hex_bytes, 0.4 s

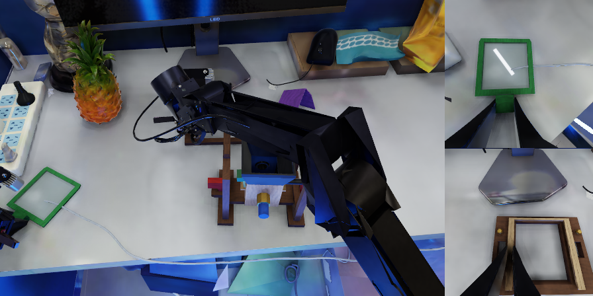R -55 582 521, -2 76 65, 100 0 3, 10. L -382 593 285, 27 83 49, 88 0 -48, 26. Camera 607, 0 80 61, 100 0 0

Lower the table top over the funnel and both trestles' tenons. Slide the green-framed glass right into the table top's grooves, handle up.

89580273C8057F17FCFFF8148036E680C7EF7F0FFF
